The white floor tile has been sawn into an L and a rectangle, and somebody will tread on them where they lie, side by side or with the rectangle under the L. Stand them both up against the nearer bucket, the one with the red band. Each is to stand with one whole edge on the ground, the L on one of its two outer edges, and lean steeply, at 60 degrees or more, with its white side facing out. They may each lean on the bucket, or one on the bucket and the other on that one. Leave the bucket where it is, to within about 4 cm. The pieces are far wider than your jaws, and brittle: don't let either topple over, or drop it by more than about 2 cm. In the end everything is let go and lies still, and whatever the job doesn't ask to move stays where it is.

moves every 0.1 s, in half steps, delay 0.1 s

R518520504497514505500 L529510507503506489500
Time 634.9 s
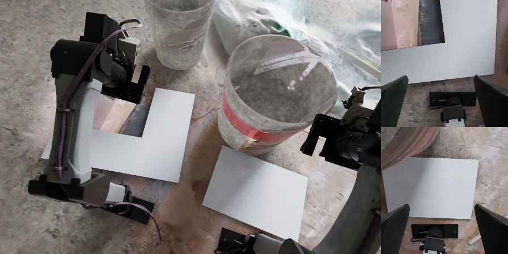C566 R595635299515587546595501469087 L462637338513590542596500472087

R536538509492526510500 L558522513506514478500
R555568512488548518500 L605534511508526461500
R565588511484562525500 L638536498508534446500
R557594503483572529500 L655532477508540438500
R549592497483576529500 L660530457503544433500
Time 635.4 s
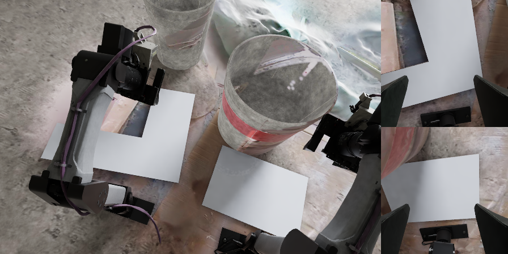C566 R603646301514592537586507449087 L477645344532584544590487459087

R532588495485578529500 L652528434498548432500
R521584494485578527500 L646524419494552433500
R505582495483580528500 L632522398491554436500
R497580497483580528500 L621518382488558439500
R487580499480582526500 L600516365486560442500
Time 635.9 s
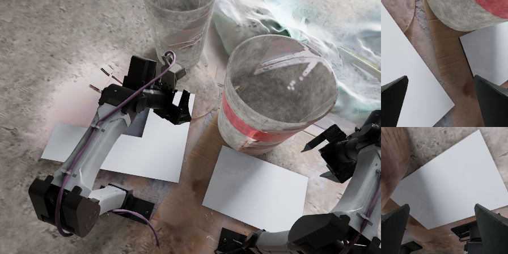C566 R607665299507598519552513416087 L505656334573562530562459433087

R482580503477582523500 L585514357484562442500
R476582504474582519500 L563514342481566447500
R475584507471582516500 L546514332480568449500
R473592507467582509500 L525510346482562457500
R474598509466580503500 L506504364482554465500
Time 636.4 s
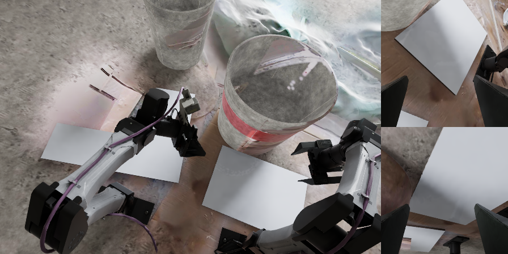C566 R603681299495600501505502400087 L520664309594535495517442420087

R483594507466572497500 L500494409485538477500
R494586502469562492500 L497486445490524486500
R502554499478542489500 L498482469495514491500
R504528499485526490500 L499484480498510492500
R506510500492514492500 L499486482498508492500
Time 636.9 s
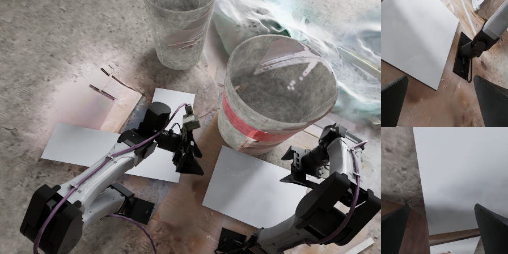C566 R599697300490599486470484406087 L520666297594524477498436423087

R504508501494508493500 L498488484498508494500
R504506501496504493500 L498488484498506494500
R504506501496502495500 L498488484498506494500
R504506499496500495500 L498490486498506494500
R504506499496500495500 L498490486499506496500
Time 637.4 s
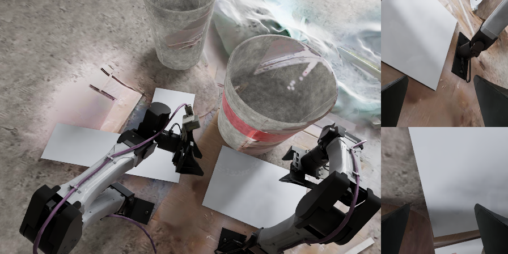C566 R599697300491598485466483408087 L520665296594523477497436423087

R504506499496500495500 L498490486499506496500
R504506499496500495500 L498490486499506496500
R504506499496500495500 L498490486499506496500
R504506499496500495500 L498490486499506496500
R502506499 L498490486499506496500
R502504499 L498490486499506496500
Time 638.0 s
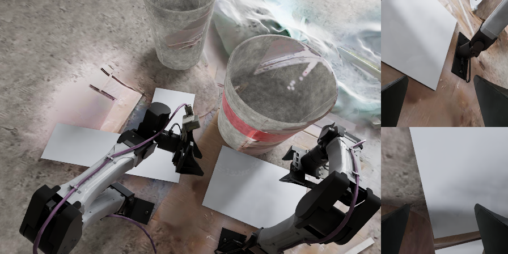C566 R599698300492598484466483408087 L520665296594523477497436423087

L498490486499506496500
L499490488499506496500
L500492492
L501496496
L501496498
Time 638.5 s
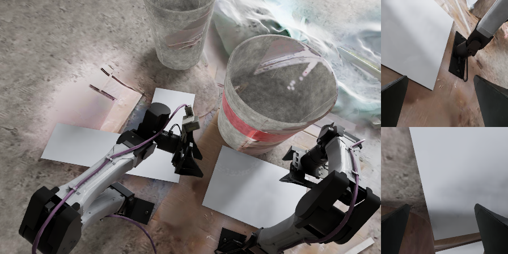C566 R600698300493598484465482408087 L520664295594522474494436424087

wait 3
R498512499
R497526497
R496536493
R495538491
R495530489
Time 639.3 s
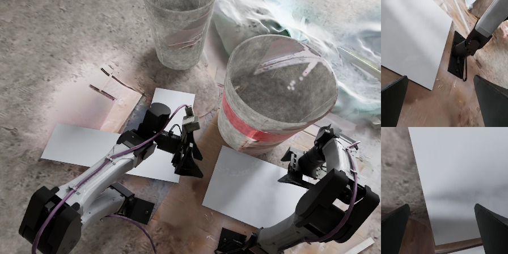C566 R599702300494599484465483408087 L520664295594522474494435424087

R497522488496500501500
R497518488
R499518488496500499500
R498520486
R498522486494500502500
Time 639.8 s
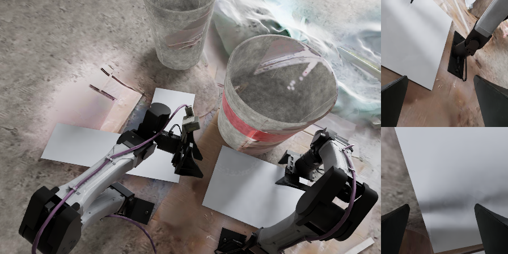C566 R599706299493598483465482408087 L520664295594522474494435424087

R496520478492500502500
R492518471490500503500
R490516463490498503500
R488514458488498503500
R485514452485498504500
R484512448485496504500
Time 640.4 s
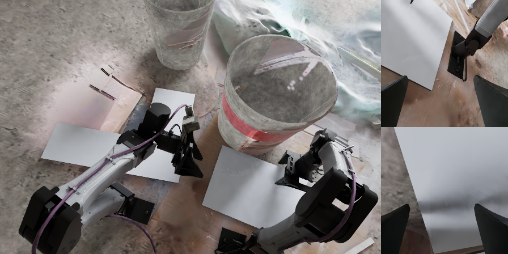C566 R599706298494599484465483408087 L520664295594522474494435424087

R479512446484494509500
R473512445482492511500
R468512444481490515500
R461512442480490518500
R450512437481486520500
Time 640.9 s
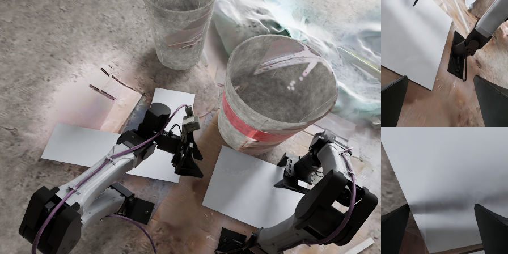C566 R597706296493598483466481408087 L520664295594522474494435424087

R436512432482486519500
R428512424482482519500
R417510415479480520500
R410510406475478523500
R412508404475478523500
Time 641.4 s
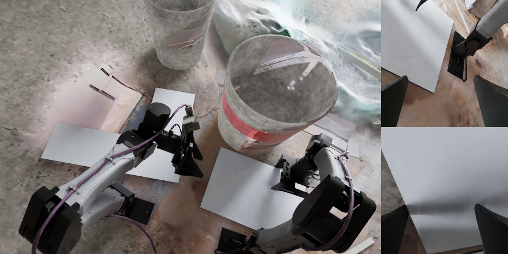C566 R593706293495599484467483407087 L520664295594522474494436424087

R500500500500500500500
R500500500500500500500
hold
R499500496
R499500496
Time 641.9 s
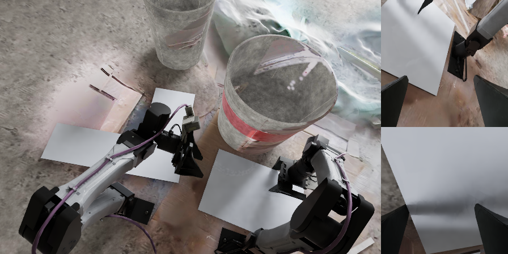C566 R592706292495599484468484407087 L520664295594522474494436424087

R492502488495498505500
R486502479491496506500
R478504471488494509500
R471504462486492510500
R465506454483490513500
R458506445479488516500
R454506438478486516500
R448508429476484519500
R442508424474482519500
R438508417471482522500
R435508414469480525500
R435510412468480525500
R434510408468480525500
R433512406466480528500
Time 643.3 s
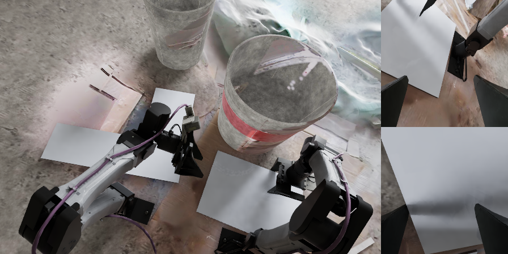C566 R590706291495598482469482407087 L520664295594522474493436424087

R435512406466480528500
R435512406466480528500
R435514404466478528500
R432514402464478528500
R432514402464478528500
R434512402464478528500
R434514402464478528500
R432514402464478528500
R445512418471482522500
R458512430476486517500
R468512444480490512500
R477512454484492509500
R480512458485492506500
R481510468487494506500
R482508474491496505500
R484508478491496505500
R485508481493496506500
R486508487495496505500
R488506493497498505500
R489504499499498504500
R489504499
R489504499
R489504499
R489504499
R489504499
R489504499
R489504499
R491504498
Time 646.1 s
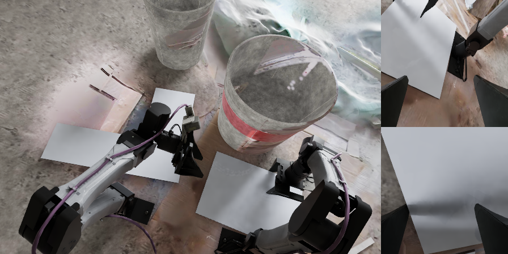C566 R589706290495598482470481406087 L520664295594522474493436424087

R491504498
R491504498
R491504498
R491504498
R491504498
R491504498
R491504498
R491504498
R491504498
R480512481493498504500 L502504501
R467518463487496506500 L505506505496500501500
R464516450483494507500 L506510507492500502500
R463514440478492510500 L506510507490498503500
R463512431475490513500 L505506503494500502500
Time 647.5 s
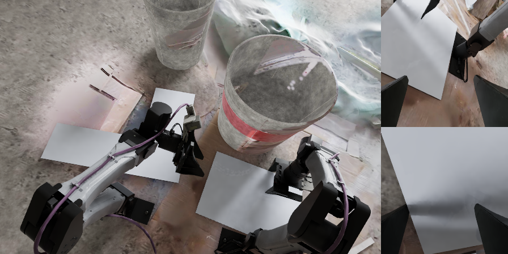C566 R588706290496598482469482406087 L521665296594521474493435424087

R460510422471486516500 L501504498
R457508416469484517500 L499504498
R453506411468482519500
R452504407466482520500
R450504402466480520500
R448504400464480520500
R448502398465480522500
R446502394463478523500
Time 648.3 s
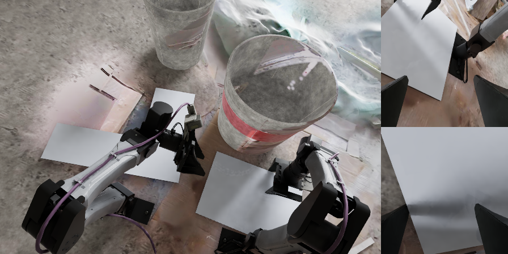C566 R588706290497598482469482407087 L522665296594521473494434425087

R445500390461478523500
R444500387461478525500
R443498383459476526500
R443496383461476525500
R443494383463476523500
R445488382466476522500
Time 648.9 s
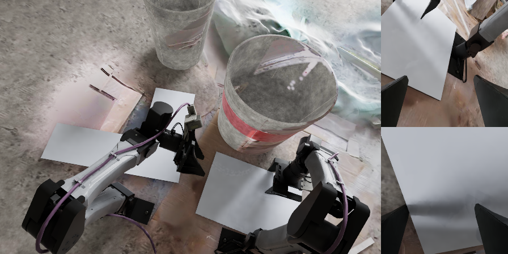C566 R587706290496598482470482406087 L522665296594521473494434426087

R452484383470478519500
R462476382473478514500
R468470382474478509500
R466460381479478508500
R465458379481478507500
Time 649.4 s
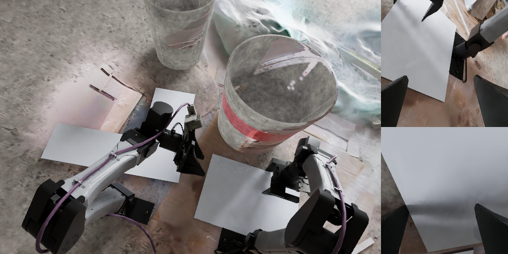C566 R584704290496599488471487405087 L522665296594521473494434426087

R466456376485478506500
R466460375485478506500
R465462373486478504500
R467466372486480502500
R467472372485480500500
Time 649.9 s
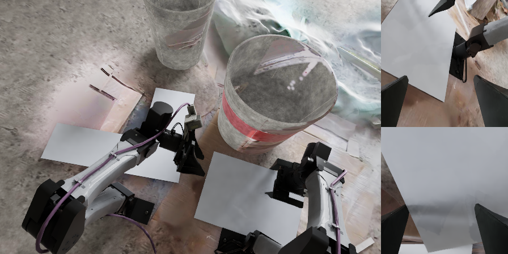C566 R584694289502600506470506405087 L522665296594521473494434426087

R469480372485482500500
R469486372485482498500
R472490373484484496500
R474498374484486494500
R475504378481486493500
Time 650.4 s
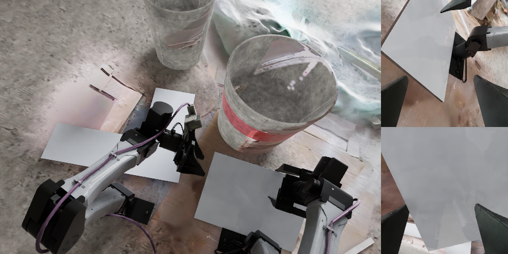C566 R583682284507596526471527408087 L522665296594521473494433426087

R477510378481488491500
R480514381481492491500
R483520384478494489500
R484526388476494488500
R487534392472496489500
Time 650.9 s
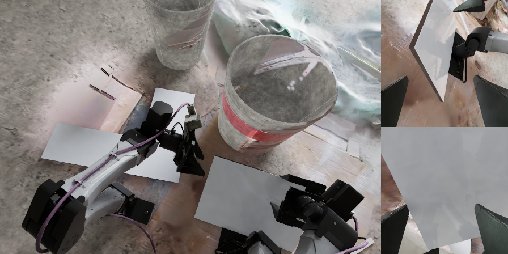C566 R581673278512589543473545415087 L522665296594521473494433426087

R490540395468498490500
R492550403462498492500
R494556410456498491500
R495560414454498492500 L527506493498506494500
R496562416452498492500 L552510484497512488500
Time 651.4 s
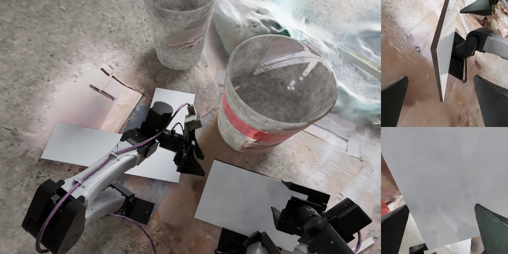C566 R580669274514585551474553419087 L522665296594520473492435425087

R496562416452498492500 L564524470487518491500
R496562416453498494500 L561542459475518499500
R496562416453498494500 L535542468472510505460
R496562416453498494500 L508534477476502511460
R496562416453500494500 L494524487484498509460
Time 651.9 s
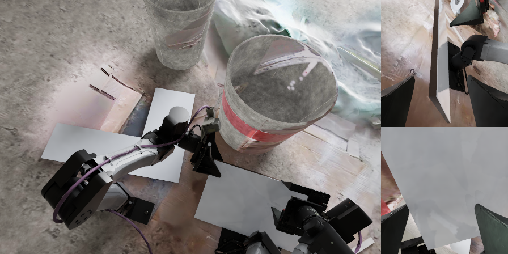C566 R580669274514585551475553419087 L535665294592510462476437426059

R496562416453500494500 L495520489491498506460
R496562416453500494500 L495522489493498506461
R496562416453500494500 L493522489493498506481
R496562416450500493500 L491516482497504503492
R496562418450500493500 L491516482499504502492
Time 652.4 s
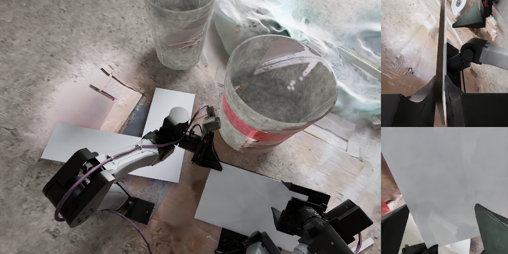C566 R580669274514584552475554419087 L536666294593511464480433429010

R496562418450500493500 L491516482498504501492
R498562416450502493500 L491516482
R498562416450502493500 L491516482
R498562418450502493500 L491516482
R498562416450502493500 L491516482
R498562418450502493500 L491516484
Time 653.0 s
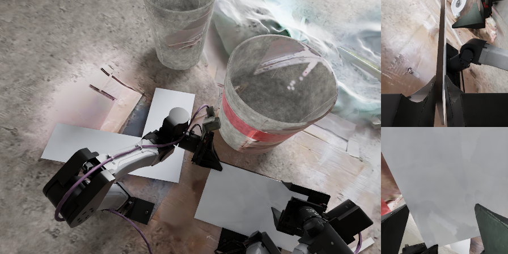C566 R580669274514584552475554419087 L536666294593510464480432429009

R498562418450502493500 L491516484
R498562418450502493500 L491516484
R498562418450502493500 L491516484
R499546434463502493500 L489508476500510500492
R500530452476502494500 L488498470501514498492
R500514469486502493500 L486490462501520496492
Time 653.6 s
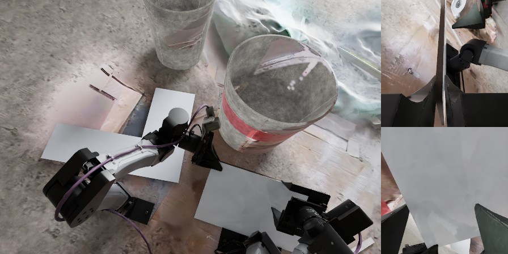C566 R580669274514584552475554419087 L536666294593510464480432429009

R501500487496500495500 L484480457502524493492
R501472496498502494500 L484480457502524493492
R504444505501502496500 L484482457502524493492
R507436511502502493500 L485482459502524493492
R540448502512502491500 L485482459500524494492
R562466485518504489500 L485482459500524494492
R577474477522498488500 L485482459500524494492
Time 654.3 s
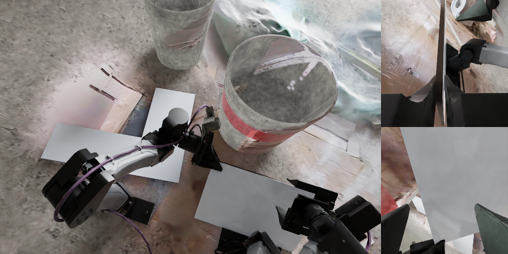C566 R583664274515586549471552419087 L536666294593510464480433429009

R547470489521486486500 L485482459500524494492
R548464493526482481500 L485482459502524493492
R559462490527484478500 L485482459500524494492
R577462485529488476500 L485482459500524494492
R558464493525486477500 L485482459500524494492
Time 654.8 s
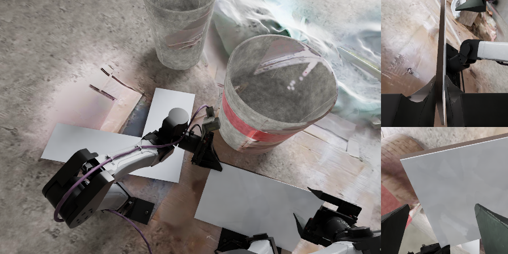C566 R597665269514582555467557425087 L536666294593510464480433429009

R560464492519486478500 L485482459500524494492
R569464487513490478500 L485482459500524494492
R586466481507492481500 L485482459500524494492
R564470485505494482500 L485482459500524494492
R566470484505494482500 L485482459500524494492
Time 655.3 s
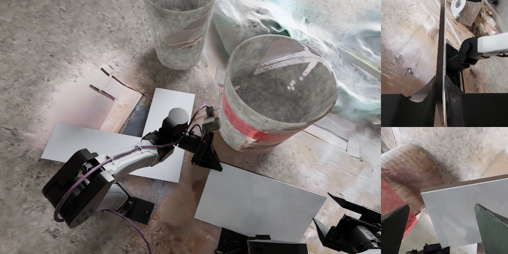C566 R610664265514579560471561427087 L536666294593510464480433429009

R573468480505496482500 L485482459500524494492
R588470474504498484500 L485482459500524494492
R565472480504498484500 L485482459500524494492
R536472488504498484500 L479468439513522488492
R515470496504498484500 L475452422527520484492
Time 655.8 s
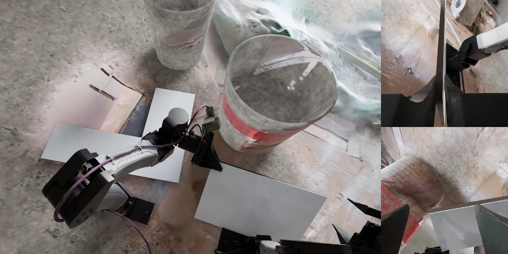C566 R623664262514579560472561426087 L536665294593510464480433429009

R511470495505498486500 L470444405538520481492
R511472495505498486500 L469446403540518481492
R511472495505500488500 L471454408538514481492
R509474495505500488500 L472460412537512484492
R509474495505500488500 L480474435524512487492
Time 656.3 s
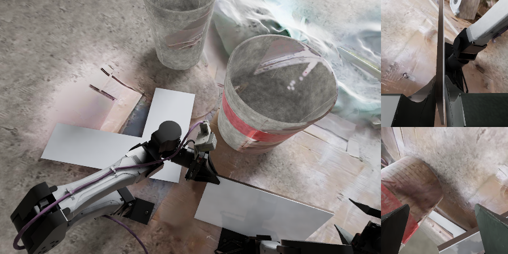C566 R624663262514579560474561425087 L531656281593511466473457414009

R509474495505500488500 L482484441522510490492
R509474495505500488500 L482492443519508493492
R509474495505500488500 L482492441521508494492
R509474495505500488500 L486500456514508496492
R506476498506500490500 L488506464510508499492
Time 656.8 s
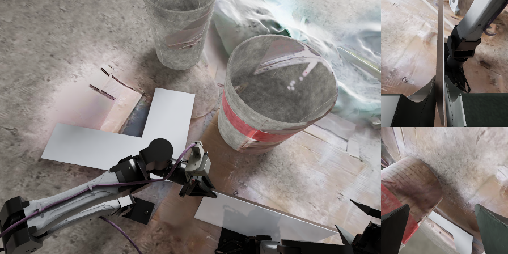C566 R624663261516579560475562425087 L529653271594511467471474408009

R501482502505500495500 L489510466509506502492
R499488502 L489512466509506502492
R499488502 L490516470507506502492
R498490501 L488518472505504505492
R498490501 L488518472505504505492
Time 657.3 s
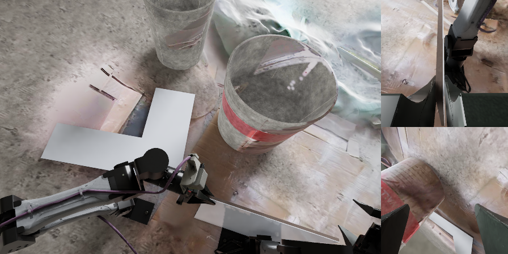C566 R625661261517577561476563426087 L527652267594511468470483406009

R498490501 L489520474505504505492
R498490501 L490520478504504505492
R498492501 L493520481502506506492
R498492501 L494520485500506506492
R498492501 L494520485500506506492
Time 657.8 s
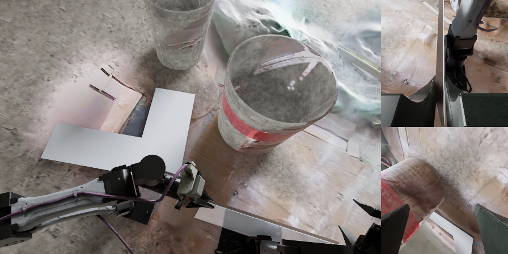C566 R625661261517577561476563426087 L526652265595511470471487405009

R498492501 L494520485500506508492
R498492501 L494522487498506509492
R496492501 L494520487498508507492
R498492501 L494520487498508507492
R498492501 L494522487498508509492
R498492501 L494522487498508509492
R498494501 L494520487498508507492
R498494501 L494520487498508507492
R498494501 L494522487498508509492
R498494501 L494522487498508509492
R486510479494504500463 L494520487498508507492
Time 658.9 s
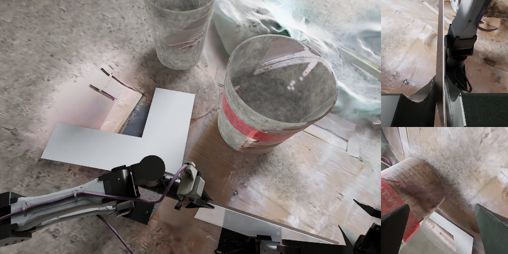C566 R625661261517577561476564427087 L526651264595511470471487405009

R474528457486506502463 L494520487498508507492
R450554424474514505479 L494522487498508509492
R430580401464518512500 L494522487498508509492
R428590387455524516500 L494520487498508507492
R433592382447528519500 L494520487498508507492
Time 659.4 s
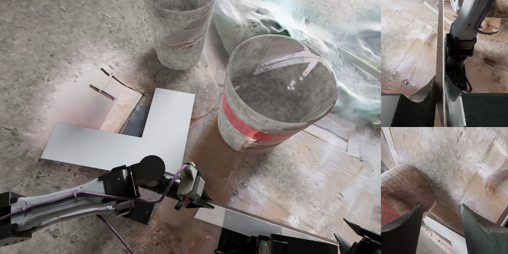C566 R619666250523582552468557424051 L526651264595511470471487405009

R455596402445516534500 L494520487498508509492
R475598422447504548500 L494522487498508509492
R487602445450490559500 L494520487498508507492
R490600461453482563500 L494520487498508507492
R492588469454476558500 L494522487498508509492
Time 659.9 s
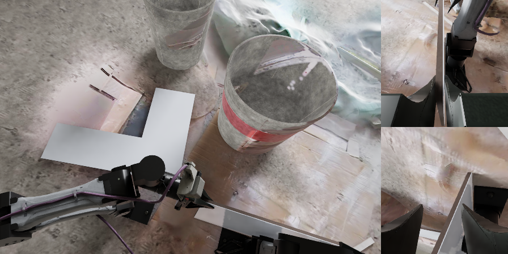C566 R612683236501596527455525414051 L526651264595511470471487405009

R494576471453472554500 L494522487498508509492
R491564475456474545500 L494520487498508507492
R489552476460476538500 L494520487498508507492
R476542482471484524500 L494522487498508509492
R465540485479492514500 L494522487498508509492
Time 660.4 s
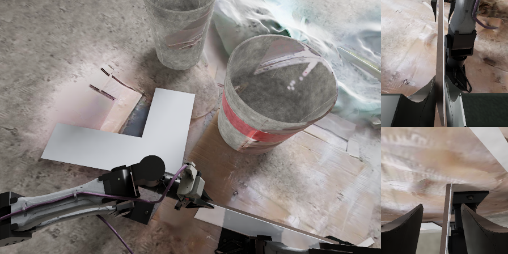C566 R611696235469595505469495405051 L526651264595511470471487405009

R452542492484496509500 L494520487498508507492
R441544497486496508500 L494520487498508507492
R450528499487496506500 L494522487498508509492
R458512499488498503500 L494520487498508509492
R466506499490498501500 L494520487498508507492
